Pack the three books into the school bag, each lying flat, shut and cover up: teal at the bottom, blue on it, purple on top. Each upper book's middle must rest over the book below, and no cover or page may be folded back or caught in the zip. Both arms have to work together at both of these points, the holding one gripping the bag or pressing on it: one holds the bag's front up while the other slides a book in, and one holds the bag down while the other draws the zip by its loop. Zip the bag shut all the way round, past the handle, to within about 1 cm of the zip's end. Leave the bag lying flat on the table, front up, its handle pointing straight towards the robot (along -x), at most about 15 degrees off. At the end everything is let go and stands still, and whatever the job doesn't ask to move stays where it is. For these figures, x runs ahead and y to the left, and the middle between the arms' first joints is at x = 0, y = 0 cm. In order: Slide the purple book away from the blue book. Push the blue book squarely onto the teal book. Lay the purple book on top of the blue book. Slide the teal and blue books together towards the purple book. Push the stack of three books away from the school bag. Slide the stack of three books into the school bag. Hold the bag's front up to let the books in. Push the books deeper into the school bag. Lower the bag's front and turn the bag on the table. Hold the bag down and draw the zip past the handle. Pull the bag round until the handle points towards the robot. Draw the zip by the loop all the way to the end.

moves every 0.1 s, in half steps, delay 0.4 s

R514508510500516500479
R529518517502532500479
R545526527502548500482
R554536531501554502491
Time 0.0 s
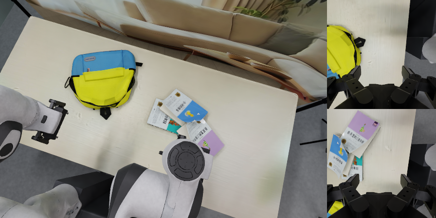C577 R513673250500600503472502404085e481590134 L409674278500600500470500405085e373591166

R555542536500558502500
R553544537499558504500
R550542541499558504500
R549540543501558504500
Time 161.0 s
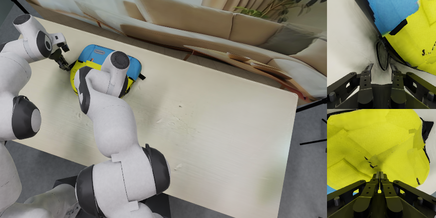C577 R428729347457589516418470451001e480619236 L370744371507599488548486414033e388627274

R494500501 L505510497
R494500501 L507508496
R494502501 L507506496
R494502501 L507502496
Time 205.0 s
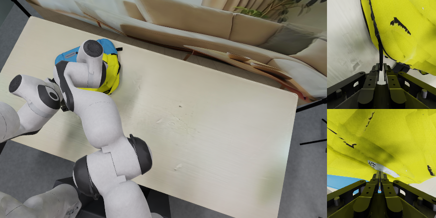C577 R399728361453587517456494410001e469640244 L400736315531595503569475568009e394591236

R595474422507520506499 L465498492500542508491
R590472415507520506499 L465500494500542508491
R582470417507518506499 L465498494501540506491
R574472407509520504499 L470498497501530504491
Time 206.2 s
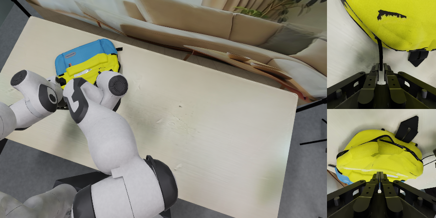C577 R426718340454579541430497428001e485608228 L395737311522597492593482531009e394591237

R505490470506504501499 L481496504500508502491
R503492472506504501499 L483496504
R499496477505504503499 L485496505
R497498479505504503499 L486496505
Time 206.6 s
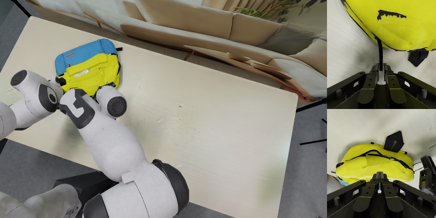C577 R428719329457577546425498433001e491605226 L395737311521597492594482530009e394591237

R496498483505504503499 L490498506
R495498485505504503499e546520513 L493498504
R495494486505502503499e539518509 L497498503
R494490492503500505499
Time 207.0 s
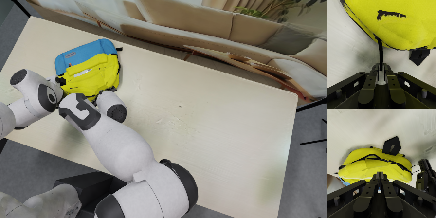C577 R429719325458577549423499436001e496606226 L394737311520597491595483527009e394591237

R493486496503500505499
R491484502505500505499
R491482504505500505499
R491484502503500505499
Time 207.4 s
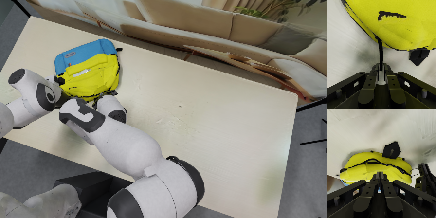C577 R430720322460577550422500437001e501608228 L392736311520597491595483527009e393591237

R491486502
R491486502
R491484504
R491486502
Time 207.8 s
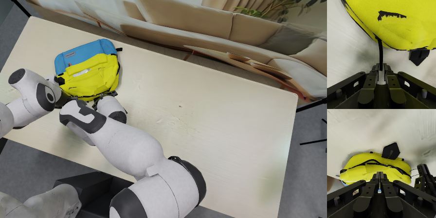C577 R430720321460576550422500438001e502609228 L392736311520597491595483527009e393591237

R491484504
R491486504
R491486504
R491484504
R491484504
R485500492506484508499 L505496503488492505491
R479514483510468511499 L509492504477486511491
R475528476511456515499 L513488505468480515491
R475538474512448519499 L515488508463476518491
R474540481510454519499 L516490510460474519491
R470534489510460519499 L516494512460474519491
R465530500509474514499 L516496512460472519491
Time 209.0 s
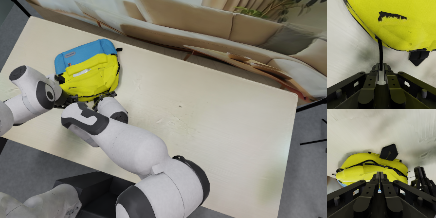C577 R429722320456575548427501432001e506611229 L393735311519597486594486531009e394591237

R459526509509482513499 L517496514460472519491
R461524517508490510499 L517498516461470517491
R467522525508494508499 L515498516464472514491
R477516529509496506499 L511502513473478510491
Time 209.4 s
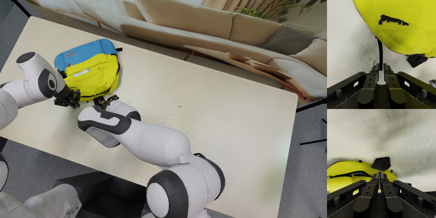C577 R428732315443572539442499419001e518621233 L395732312515594470590500544009e397594242

R481514528509498504499 L513502515471474508491
R485510529507500504499 L514500518472470506491
R488504526507500504499 L513502515477474503491
R488504526508500502499 L512506511485482501491
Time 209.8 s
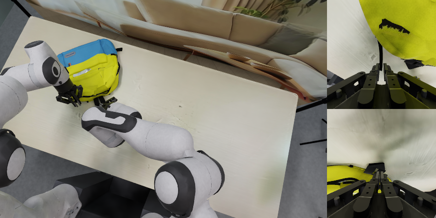C577 R424737314439570536447497416001e521628236 L397731314514588455582515555009e400600249

R488504526510500502499 L511508507492490500491
R488502524510500502499 L511508505496492499491
R488504524510500502499 L512508503498494500491
R490506524508500502499 L512508503499494498491
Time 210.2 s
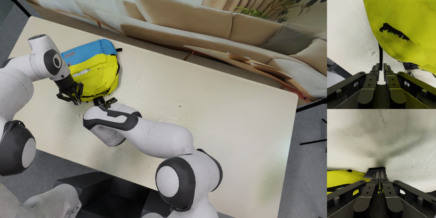C577 R423741314438570536447496415001e521632238 L397729316516583447575524561009e402604254

R490504524508500502499 L512508503
R490504524508500502499 L512508503
R490504524508500502499 L512508503
R490504524508500502499 L512508503
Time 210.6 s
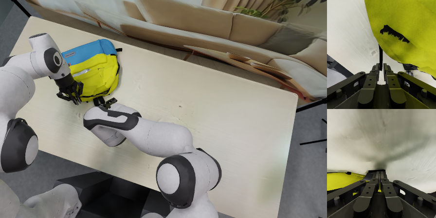C577 R423742314438570536447497415001e522634238 L397730316516582445574526562009e402606255

R490504524508500502499 L512508503
R490504524508500502499 L512506503
R490504524508500502499 L510502502
R490504524508500502499 L507500504
R490504524508500502499 L507498504
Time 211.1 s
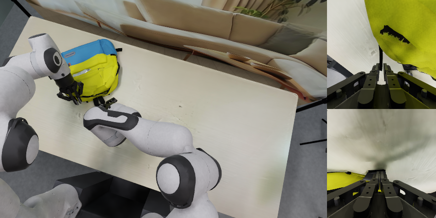C577 R423742315438570536447497415001e522634238 L397730316518582445573526563009e402606256

R490504524508500502499 L505498503
R490504524508500502499 L505498503
R490504524508500502499 L506498501
R490504524508500502499 L506498501
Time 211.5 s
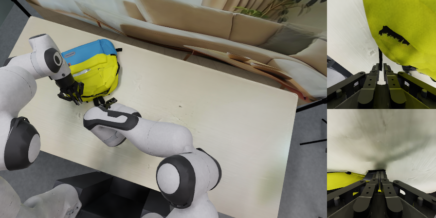C577 R423742315438570536447497415001e522634238 L398731316519581445573526563009e403607256

R490504524508500502499 L506498501
R490504524508500502499 L506498501
R490504524508500502499 L506498501
R490504524508500502499 L506498501
R491508520508500502499 L506498501
R491510519508500502499 L505498503
R492514515508500502499 L514498501502494500491
R493516513506500501499 L524500502502486500491
R493516513505500503499 L531500499502480500491
R493516511505500503499 L535500498502478500491
R493516511 L535500498502476500491
R493516511 L535500498502476499491
R493516511 L535500500504476499491
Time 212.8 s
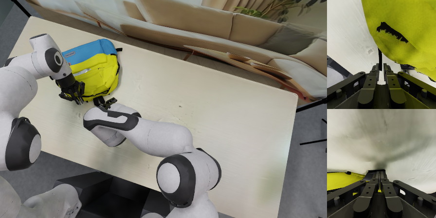C577 R423742315438570537447498415001e522635238 L400731316520581445570527566009e403607256

R493516511 L534500502504476499491
R493516511 L532500504506476501491
R493516511 L532500504506474501491
R493516511 L532500505506474501491
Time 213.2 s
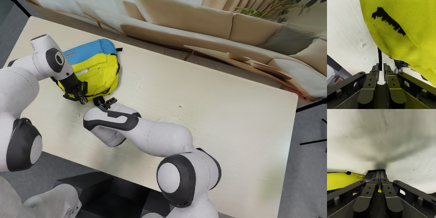C577 R423742315438569537447498415001e522635239 L405731317527581447562527573009e404607256

R493516511 L532500505506472501491
R493516511 L520498503506480501491
R493516511 L516498502506482501491
R493516511 L514498501506482501491
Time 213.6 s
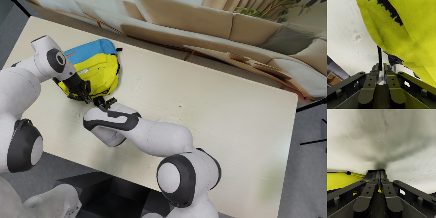C577 R423742315438569537447498415001e522635239 L410731318533580450553528580009e405607256

R493516511 L514498501506482501491
R493516511 L514498501506482501491
R493516511 L514498501504482501491
R493516511 L514496501504482501491
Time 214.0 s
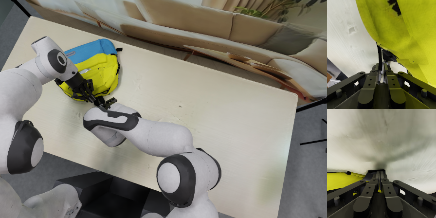C577 R423742315438569537447498415001e522635239 L414731320537581454545528585009e405606255

R493516511 L511496498504486501491
R493516511 L505496495504490501491
R493516511 L502496492504494501491
R493516511 L498496491504494501491
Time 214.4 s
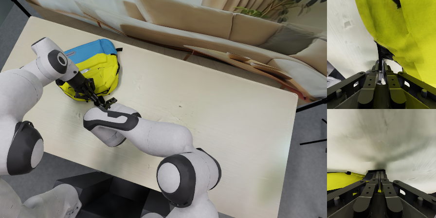C577 R423742315438569537447498415001e522635239 L417731321541581457538528588009e405606255

R493516511 L498496491504496501491
R493516511 L498496489504496501491
R493516511 L496496489
R493516511 L496496489
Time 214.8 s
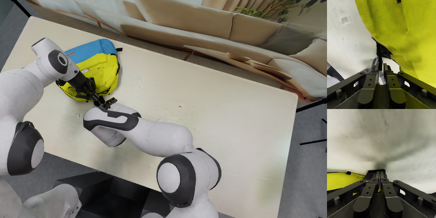C577 R423742315438569537447498415001e522635239 L418731322542581459535528589009e406606254

R493516511 L496496489
R493516511 L496496489
R493514511 L496496489
R493514511 L496496489
R493514511 L496496489
R493514511 L496496489
R493514511 L498498491
R493514511 L498498493
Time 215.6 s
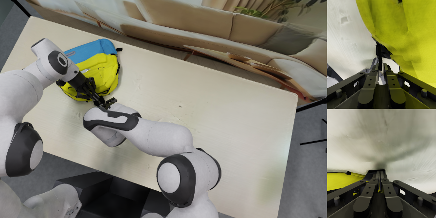C577 R423742315438569537447498415001e522635239 L418731322542582460534526590009e405605254

R493514511 L499498496
R493514511 L499498496
R493514511 L499498496
R493514511 L499498496
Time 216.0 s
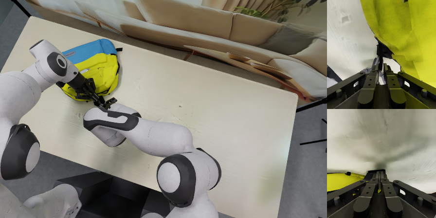C577 R423742315438569537447498415001e522635239 L418731321542582462533525591009e405604252

R493514511 L499498496
R493514511 L499498496
R493514511 L499498496
R493514511 L499498496
R493514511 L499498496
R493514511 L499498496
R493514511 L499498496
R493514511 L509496506495490497491
R493514511 L519492517489480493491
R493514511 L529490525486470489491
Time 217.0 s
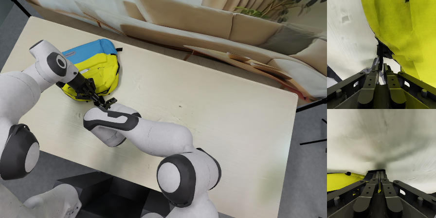C577 R423742315438569537447498415001e522635239 L418731321543582462533525591009e404604252

R493514511 L539488536485464484491
R493514511 L548492540486462482491
R493514511 L553496544488464483491
R493514511 L559498545489466485491
R493514511 L562500543493468488491
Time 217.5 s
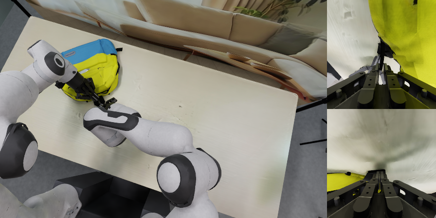C577 R423742315438569537447498415001e522635239 L419730322547580462525529592009e403604253

R493514511 L562502542496472491491
R493514511 L563504540498474493491
R493514511 L562504542501474494491
R493514511 L562506542501472496491
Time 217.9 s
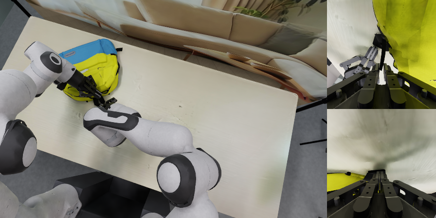C577 R423742315438569537447498415001e522635239 L423729325558575467510533594009e402605255

R493514511 L560506543503466497491
R493514511 L555506546504460499491
R492514508 L553506552506454499491
R490516506 L556506557506450501491
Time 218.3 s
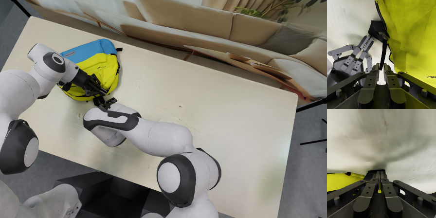C577 R423742315438569537447498415001e522635239 L430729328564572472500536593009e403605255

R487516501 L555506561507450504491
R486518499e508532508 L551506563507450504490
R484518496 L542506566507450506490
R483518494 L535508570506450508490
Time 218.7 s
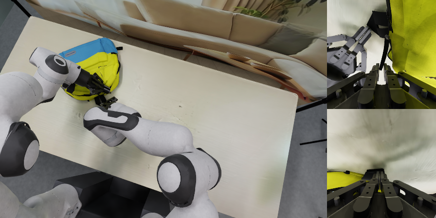C577 R424742316439569539446500416001e522636239 L434729332568571482485537592010e404605254

R482518490497498505499 L532508573508454510490
R481518485497498505499 L529510577507458512490
R483508492 L522512573505464512490
R483506494 L513512575505468512490
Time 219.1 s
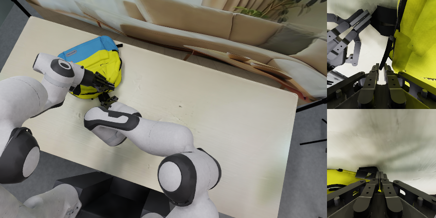C577 R424742318439569540446502416001e522636239 L439729337569572497466536587010e406603251

R483506494 L507512576505472512490
R483506494 L501514574505476512490
R483506494 L499516572505480512490
R483506494 L495516565506484510490
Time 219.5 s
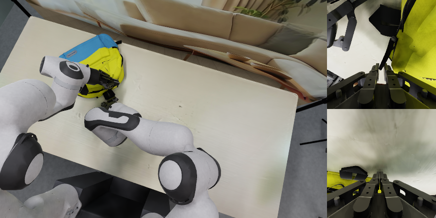C577 R424743317439569540446501416001e523638239 L444729342566575509451534580011e409603250

R483506494 L493516562506486510490
R483506494 L494514560506486510490
R483506494 L493516562506486510490
R483506494 L495516563508486510490
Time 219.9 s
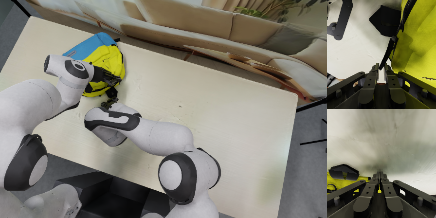C577 R424743317439569540446501416001e523638239 L446729346563577513444533576011e411604250

R483506494 L494516558508486510490
R483506494 L494516552508488510490
R483506494 L493516548506490510490
R483506494 L492516543506492508490
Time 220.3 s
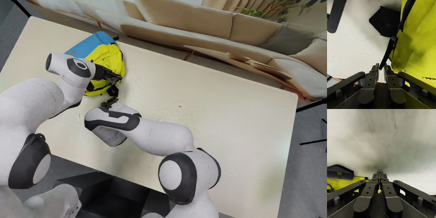C577 R424743317439569540446501416001e523638239 L447729349561578515441533574011e412605251

R483506494 L490516543506492508490
R483506494 L488516540506494508490
R483506494 L488516540506494508490
R483506494 L488516540506494508490
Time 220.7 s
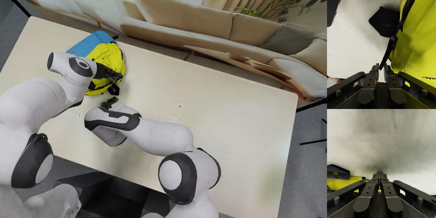C577 R424743317439569540446501416001e523638239 L448729351560578516439532573011e412606251

R483506494 L488516540506494508490
R483506494 L488516540506494508490
R483506494 L489516536506494508490
R483506494 L490516526505496505490
R483506494 L492516515503496505490
R483506494 L494514507
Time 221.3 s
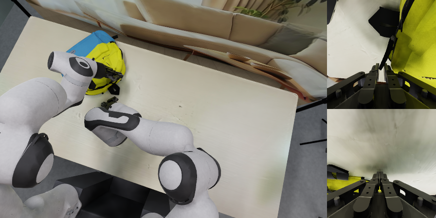C577 R424743317439569540446501416001e523638239 L448729352560578517438531572011e413606252

R483506494 L493514502
R483506494 L494514501
R483506494 L494514501
R483506494 L494514501
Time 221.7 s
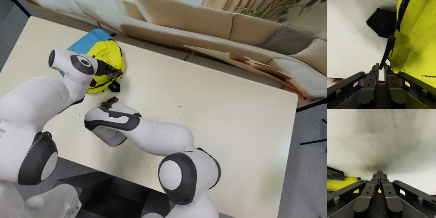C577 R424743317439569540446501416001e523638239 L447730356558579519437529572010e414608252

R483506494 L494514501
R483506494 L494514501
R483506494 L494514499
R483506494 L494514499
R483506494 L494514499
R489488495499498504540 L494510499501514496490
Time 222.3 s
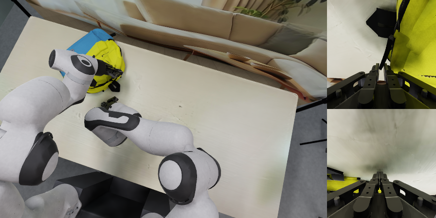C577 R424743317439569540446501416001e523638239 L447730356557579520436528572010e414608252

R492470498499498504540 L494506499502528490490
R508462508499502506540 L494502499502540484490
R522452520499506506540 L494498499503548480490
R546452538501514506540 L495496497503552480490
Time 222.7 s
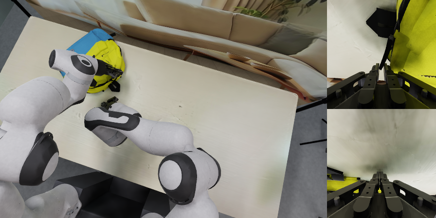C577 R424743317439569540446501416003e523638239 L447730356557579520436528571010e414608253

R565452555501520506540 L498494493505554481490
R573454563502524507539 L500494492507554481490
R572458562502524507530 L504494491506550483491
R553460552502522507522 L504496491506542485491
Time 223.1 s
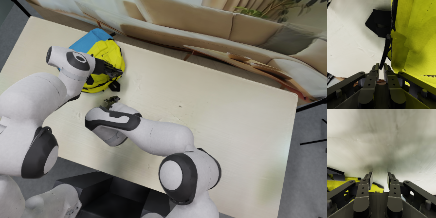C577 R426743318440569540445501417035e523638239 L447729356565575512449532580010e412610256

R542464547502520507513 L504496493504530491491
R531466542502520507500 L503496497506522493491
R526468539502518507500 L503498497505516495491
R520472536502516507500 L503498495505514497491
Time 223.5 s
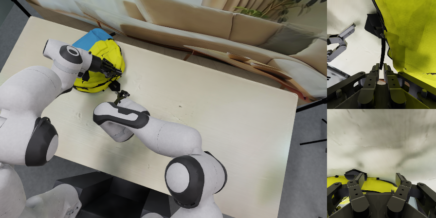C577 R437741325443568546437501422070e527637237 L447729355573569498469536588009e409614261

R517472533502514507500 L502498492505514497491
R511476531502512507500 L502498492505512497491
R507478532502510507500 L502496492503512497491
R502482533502508507500 L502496492503512497491
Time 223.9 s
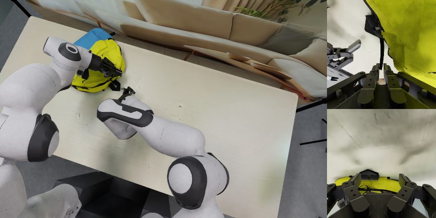C577 R442740330447568551432501427078e528637236 L447729355574567494475536590009e409616263

R500482535502508507500 L502496492503512497491
R496482532503508505500 L502496492503512497491
R495482528503506505500 L500496492503512497491
R492480523501504504500 L500496492503512497491
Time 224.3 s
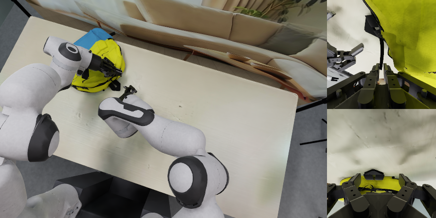C577 R444740332448567553429501429078e529638236 L447729355574567494476535590009e409616263

R493480521 L499496494503510497491
R495478519 L499496494503508497491
R496480518 L499496494502508499491
R496480518 L499496494502508499491
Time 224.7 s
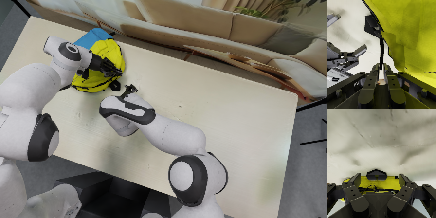C577 R444741334448567553428500430078e529640237 L447729355574567493477535591009e409617263

R494480515 L499496494502508499491
R494480515 L499496494502508499491
R494480515 L499496494502508499491
R494480515 L499496494503508497491
R494480515 L499496494501506496491
R494480515 L499496496
R495482511 L499496496
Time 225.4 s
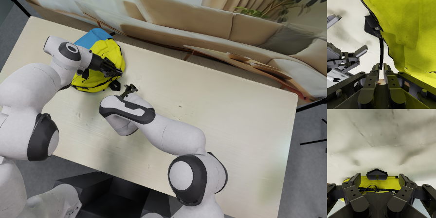C577 R444741334448567554428500430078e529640237 L447729355574567492478535591009e408617263

R495484505 L499496496
R498488501 L499496496
R498488500 L499496496
R498488500 L499496496
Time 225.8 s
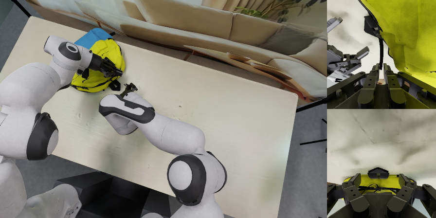C577 R444740336448566554427500431078e528640237 L448729355574567491480535592009e408617264

R498488500 L499496496
R498488500 L499496496
R498488500 L499496496
R498490500 L499496498
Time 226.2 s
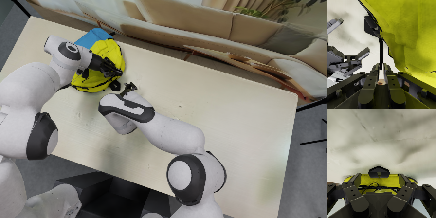C577 R444740336448566555427500431078e528640237 L448729355574566491481534592009e407617264

R500492500 L499496498
R502494499 L499496498
R503496497 L500496498
R503496497
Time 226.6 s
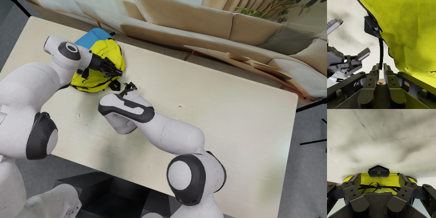C577 R444739336448566555427499432078e528640237 L448729355574566490481534592009e407617264

R503496497
R503496497
R503496497
R503496497
R503498497
R503498497
R503498497
R501498496
R501500496
R495506503
R489514510502498500500
R486520517
R482524523
R482526523
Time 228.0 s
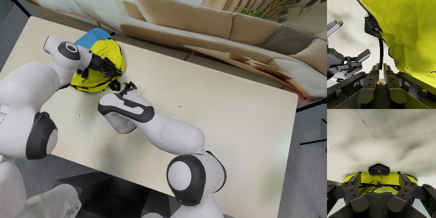C577 R443738337448566555427499432078e528640237 L447729355574566490481535592009e407617264

R482530523
R482532523
R485532521
R485532521
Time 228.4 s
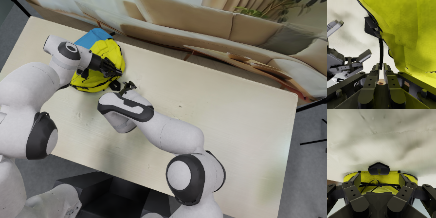C577 R443738338448565555427499432078e527640238 L447729355574566490481535592009e407617264

R485530521
R488528518
R490526514
R493524511
